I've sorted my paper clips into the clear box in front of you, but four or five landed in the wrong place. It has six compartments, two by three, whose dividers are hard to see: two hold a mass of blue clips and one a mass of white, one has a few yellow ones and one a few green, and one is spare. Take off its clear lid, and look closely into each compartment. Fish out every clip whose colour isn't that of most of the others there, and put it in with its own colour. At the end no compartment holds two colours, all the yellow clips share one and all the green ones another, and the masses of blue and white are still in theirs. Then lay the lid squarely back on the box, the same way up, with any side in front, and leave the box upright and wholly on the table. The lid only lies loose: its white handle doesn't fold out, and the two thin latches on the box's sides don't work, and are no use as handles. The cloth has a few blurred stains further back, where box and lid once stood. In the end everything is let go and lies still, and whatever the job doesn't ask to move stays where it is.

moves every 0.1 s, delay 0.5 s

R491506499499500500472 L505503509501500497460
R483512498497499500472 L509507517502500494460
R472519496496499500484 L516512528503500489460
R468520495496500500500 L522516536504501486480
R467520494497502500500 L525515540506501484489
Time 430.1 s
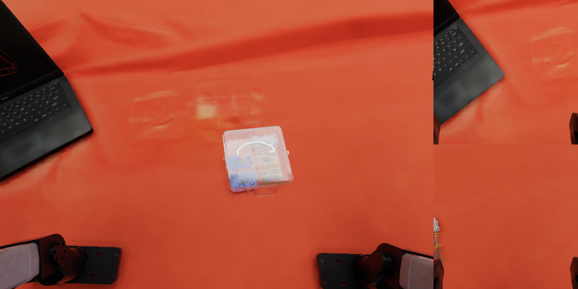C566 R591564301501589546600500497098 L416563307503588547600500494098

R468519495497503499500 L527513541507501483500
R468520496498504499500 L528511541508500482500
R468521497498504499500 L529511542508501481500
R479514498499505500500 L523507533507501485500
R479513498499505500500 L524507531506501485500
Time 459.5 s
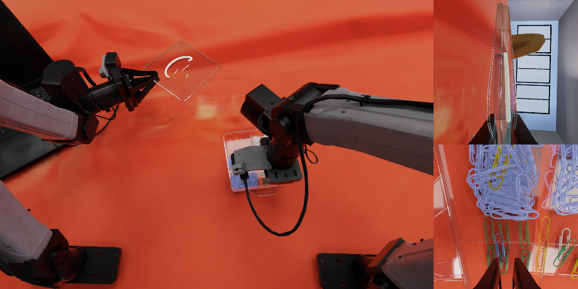C566 R535634285502599489489511599013 L464612344585509552507400506014

hold
hold
hold
R502504498
R502507497499500499500
R502507497
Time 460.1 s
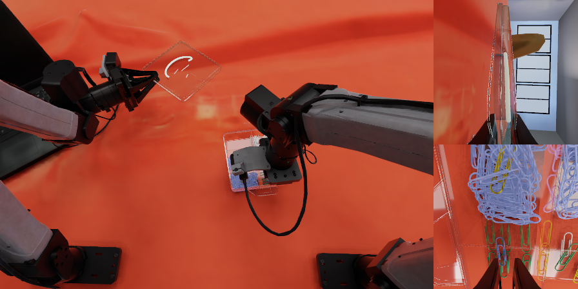C566 R534634285501599488488512599013 L464612344585509552507400506014

R501507499
R501506499
R501505499
R500505500
R499505501
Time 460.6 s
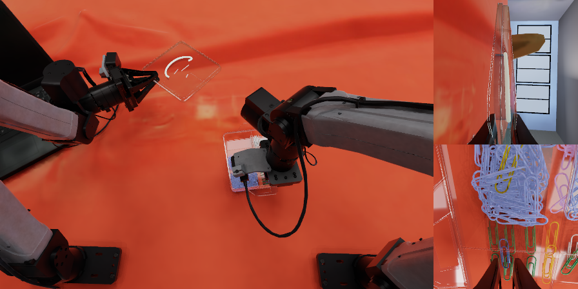C566 R535636284502599487488513598013 L464612344585509552507400506014

R499505501
R499504501
R499502501
hold
hold
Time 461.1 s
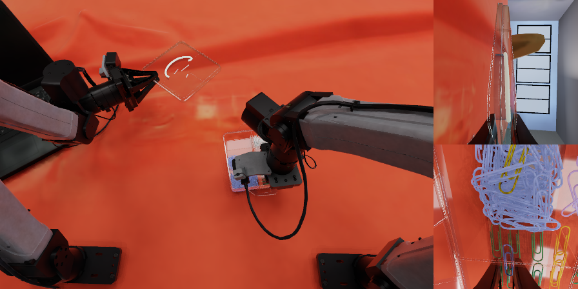C566 R536639283502599486488514598013 L464612344585509552507400506014

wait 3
R499501502503501500500
R499501502504501501500
R499501503506501501500
R500501502506500501500
R499501503506501500500
R499501502505501500500
R500501501504501499500
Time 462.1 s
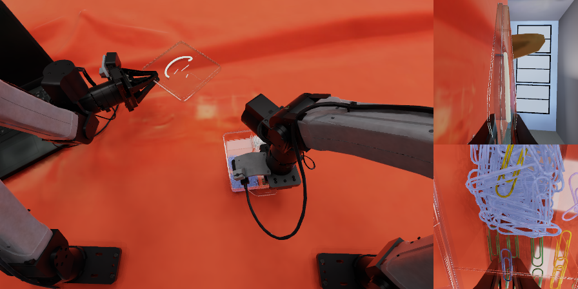C566 R535639283502599487488513598013 L464612344585509552507400506014

R500501501503501500500
hold
hold
hold
R501501500502501499495
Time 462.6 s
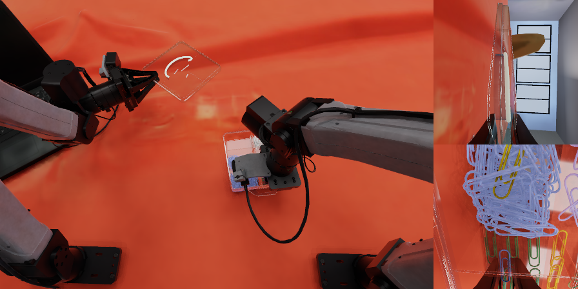C566 R535639284501600492488508599013 L464612344585509552507400506014

R501501500502501499495
hold
hold
R501500498
R501500498
R501497497
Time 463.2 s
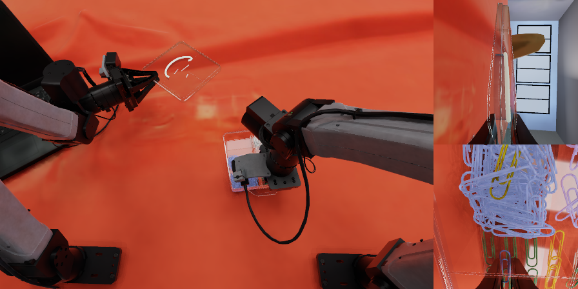C566 R535640284501600493488507599009 L464612344585509552507400506014

R501494498
R500489498
R500485499
R500473500
R501462501
R500458503
R501460502
R504472499
R505481497
R505485498
R503486500
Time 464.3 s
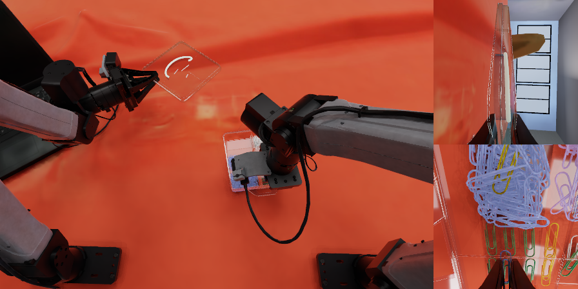C566 R535635285501600493488507599008 L464612344585509552507400506014

R502486501
R501486501
R500488502
R500492502
R501497501
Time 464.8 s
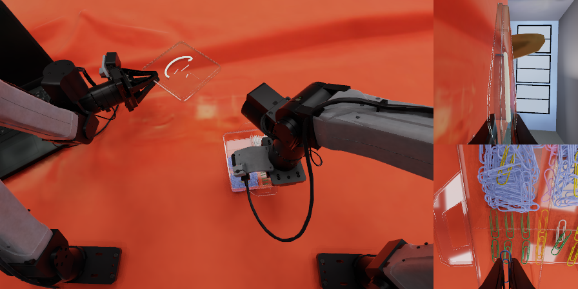C566 R535630284502600493488508599008 L464612344585509552507400506014

hold
hold
hold
hold
hold
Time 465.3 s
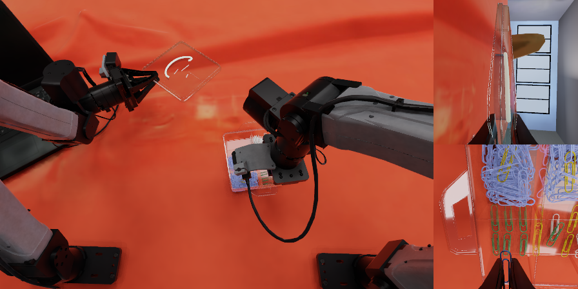C566 R535627284501600494488506599008 L464612344585509552507400506014

R496495501502500501500
R492489501505500501500
R483488500511500502500
R474489499516500503500
R469494500520500503500
R468500502522502503500
R477513505518503503500
R484521507514504503500
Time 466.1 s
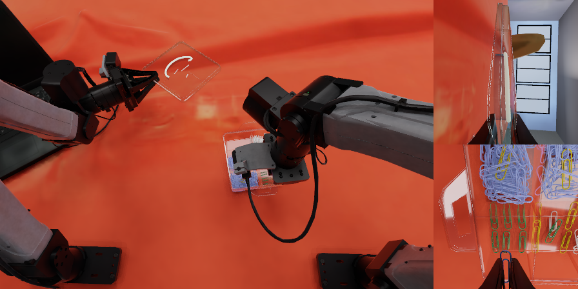C566 R534625285501600496489504599008 L464612344585509552507400506014

R490520510511504503500
R492519511508503502500
R493518509505502502500
R495517506
R497518504
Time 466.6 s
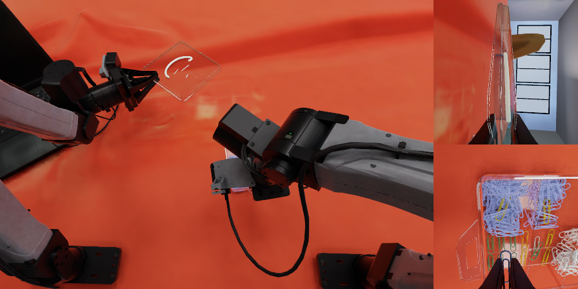C566 R524624282499599517485483597008 L464612344585509552507400506014

R498518504
R499519504
R500520503
R499519503
R499518503
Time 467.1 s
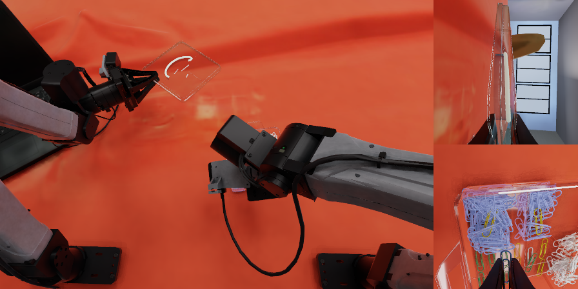C566 R522628285497597524489476596007 L464612344585509552507400506014

R499516502
R500513502
R501511501
R502511501
R502511501500500499505
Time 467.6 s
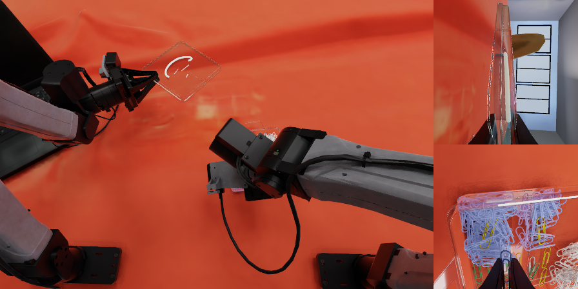C566 R521631285497597525489475596007 L464612344585509552507400506014

R502511501500500499505
R502509500
R501505501
R500502501
hold
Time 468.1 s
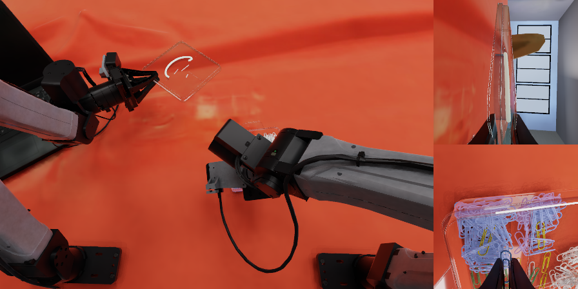C566 R521632286496597525489475596008 L464612344585509552507400506014

hold
hold
hold
hold
R501491497
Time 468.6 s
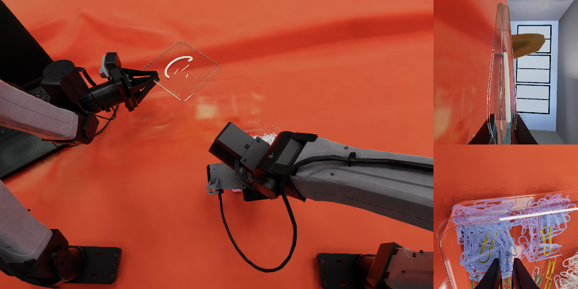C566 R521634286497597525489475596011 L464612344585509552507400506014

R501481494
R501466494
R499450497
R507453510496500501500
R518466518490500500500
R524484516488499498500
R524496511486497497506
R517502505486494498506
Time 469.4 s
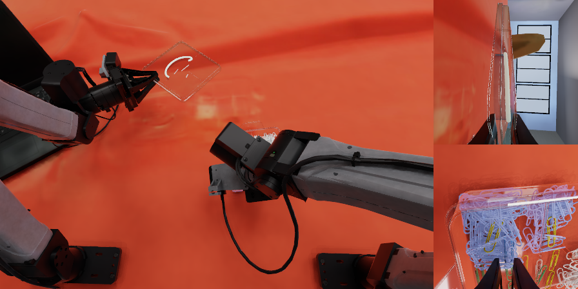C566 R522630285499597524488476596011 L464612344585509552507400506014

R511502505487494499500
R509499507489495501500
R506497505491496501500
R503496502493496502500
R500498499494496501500
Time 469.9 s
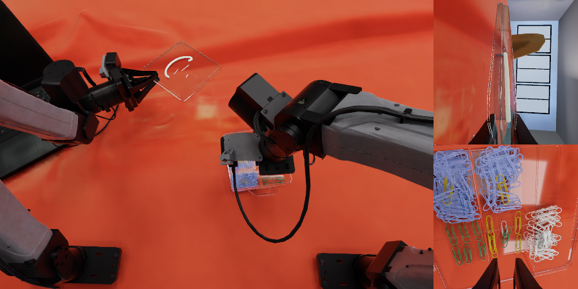C566 R530623294501599515492485599017 L464612344585509552507400506014

R498501497495496502500
R497503498496497502500
R498503499497498502500
R498505499497498502500
R497504499497498502500
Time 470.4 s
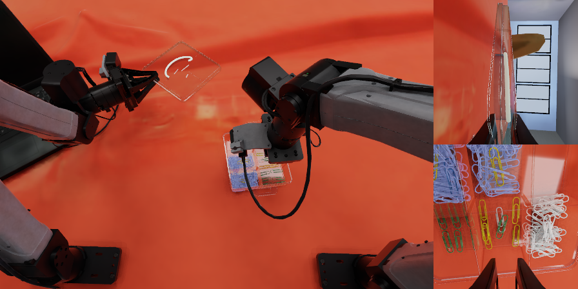C566 R534625297502600507491494599017 L464612344585509552507400506014

R497502497497498502500
R497500496498498502500
R497499496
R497499496
R497499496
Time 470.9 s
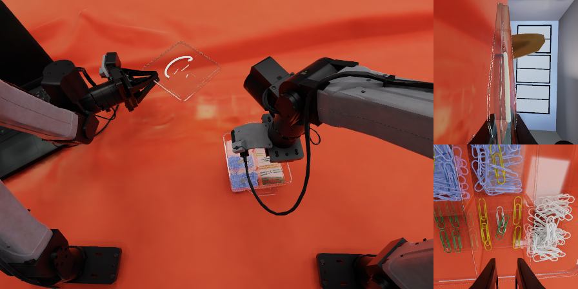C566 R535627298502600504490496599017 L464612344585509552507400506014

R498499496
R499499497
R499499498
R500498499
R500498499
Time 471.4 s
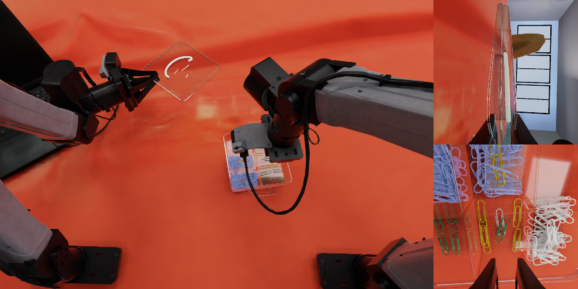C566 R534627298501600503489497599017 L464612344585509552507400506014

R500498499
hold
hold
hold
hold
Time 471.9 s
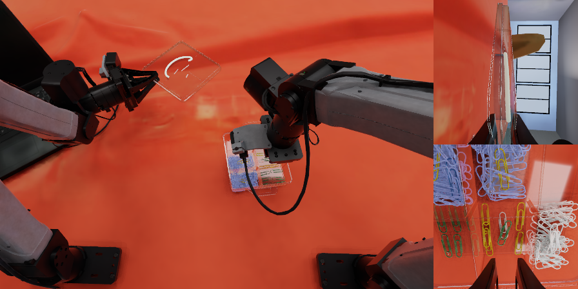C566 R534628297500600502488498599017 L464612344585509552507400506014

hold
hold
R500498501
R500498501
R500498501
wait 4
R499507500
R498515500
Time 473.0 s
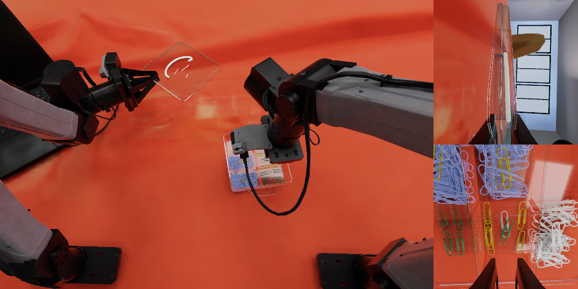C566 R534627297500600502488498599017 L464612344585509552507400506014

R499522501
R499525502
R499525503
R499521504
R499520503
R499519503
R500520501
R500520500
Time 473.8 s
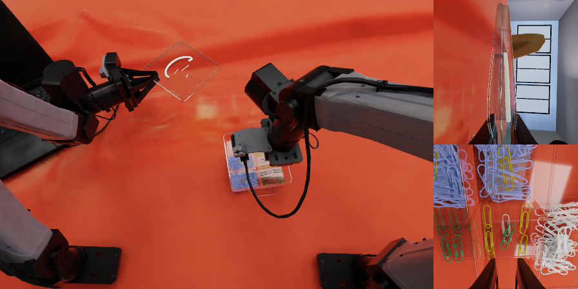C566 R534631297499600503488497599017 L464612344585509552507400506014

R500520500
R500519501
R501518500
R501515500
R501513499
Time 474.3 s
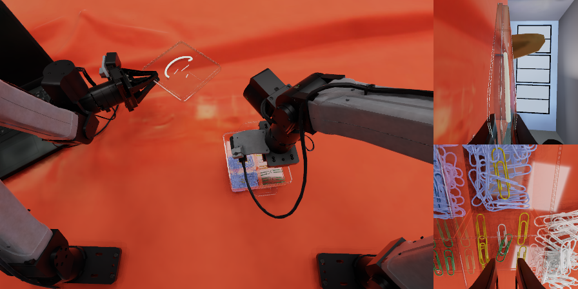C566 R534634297499600503488497599017 L464612344585509552507400506014

R500512500
R501512499498501498500
R501512499498501498500
R501510499
R501505500
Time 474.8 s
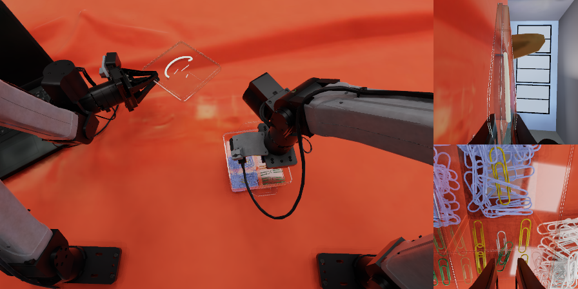C566 R534636298498600504488496599017 L464612344585509552507400506014

R501502500
hold
hold
hold
hold
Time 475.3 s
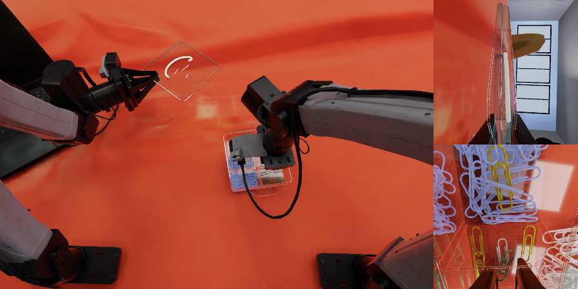C566 R534639297500600502488498599017 L464612344585509552507400506014

hold
hold
hold
hold
hold
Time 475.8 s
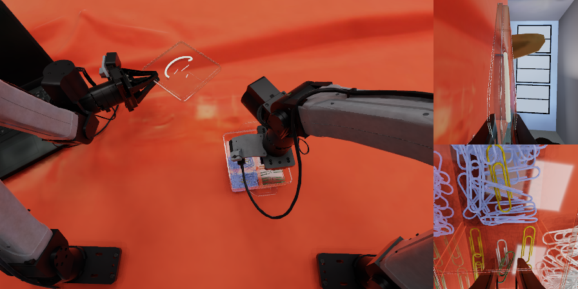C566 R534639297500600502489498599017 L464612344585509552507400506014

hold
hold
R500501500500500500490
R500501500500500500490
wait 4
R500495500
R500490500
R500478499
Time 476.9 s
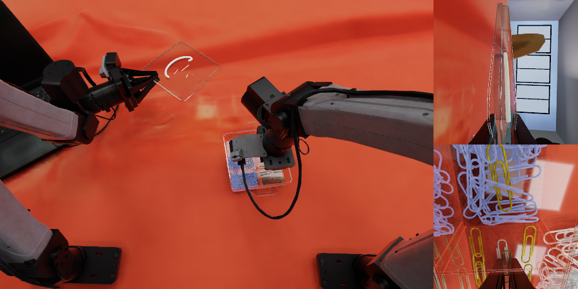C566 R534639297500600502489498599007 L464612344585509552507400506014

R499465498
R498458499
R497454501
R498465500
R500477498
R500485498
R499486499
R498486501
R497486502
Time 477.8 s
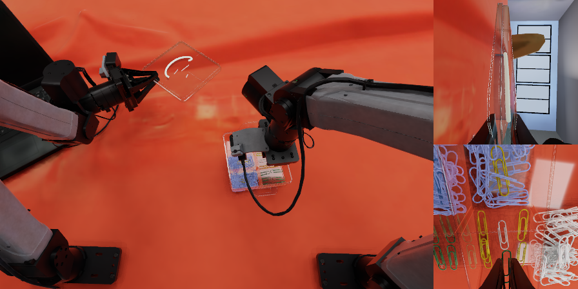C566 R534630298500600502489498599007 L464612344585509552507400506014

R496487502
R496490502
R498496501
hold
hold
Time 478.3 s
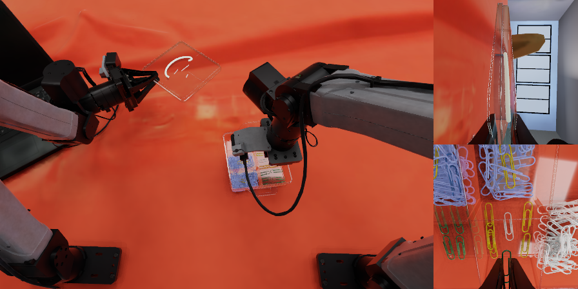C566 R535629296502600500489500599007 L464612344585509552507400506014

hold
R501495496499500500500
R501490491
R503489476498499499500
R504491464
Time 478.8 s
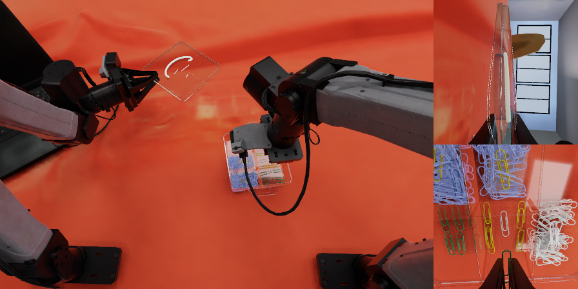C566 R534626297500600502489498599007 L464612344585509552507400506014

R505496468
R508514474496501498500
R507526484496502498500
R505527489497501499500
R501526494
R497524499
R497526500
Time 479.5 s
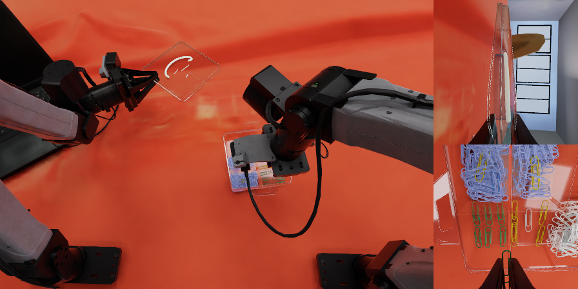C566 R534622288500600502487498599007 L464612344585509552507400506014

R498525499
R498523499
R499520498
R499519497
R500520497
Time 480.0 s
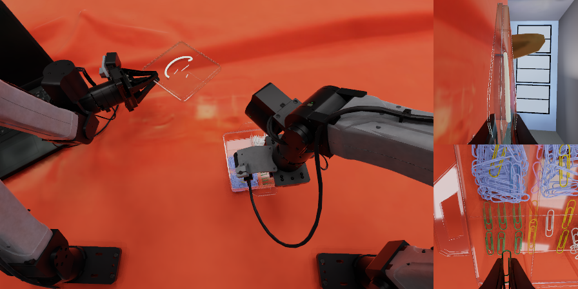C566 R536629285501600501488499599007 L464612344585509552507400506014

R500521496
R501519496
R501515496497500499507
R501512496497500499507
R501511496497500499505
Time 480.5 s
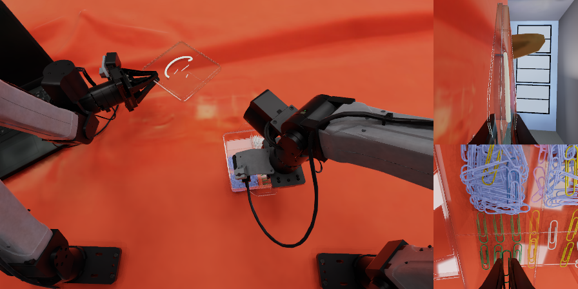C566 R535633286500600502488498599007 L464612344585509552507400506014

R501510496
R501510496
R501509496
R501506496
R500503497
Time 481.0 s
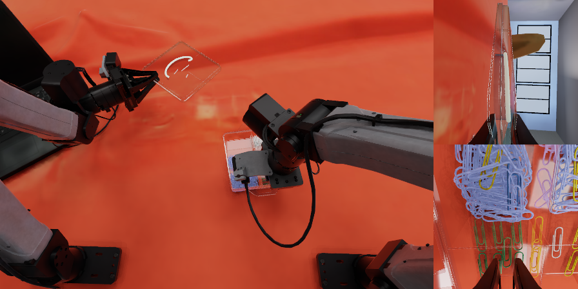C566 R535636286501600501488499599013 L464612344585509552507400506014

hold
hold
hold
R500491500
R500482499
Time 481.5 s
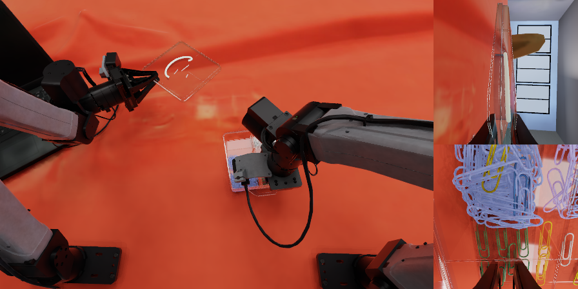C566 R535638285501600500488501599013 L464612344585509552507400506014

R500466500
R498452501
R496447509
R498450513
R500471517
R502487517
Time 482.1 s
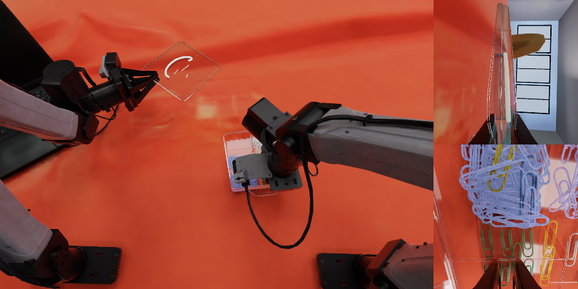C566 R536637284502600498488502599013 L464612344585509552507400506014

R504501517498499498500
R503504516498498498500
R501500516
R499496515
R499498512
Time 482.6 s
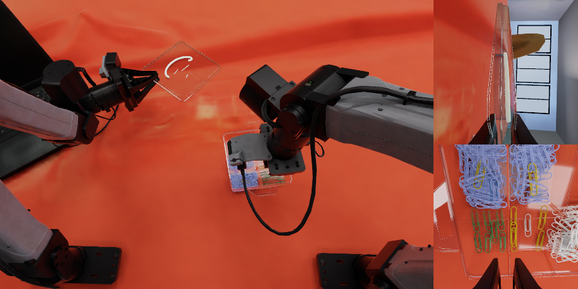C566 R532622291499600501489499599013 L464612344585509552507400506014

R499500509
R499503509
R499504509
R499504509
R500502508
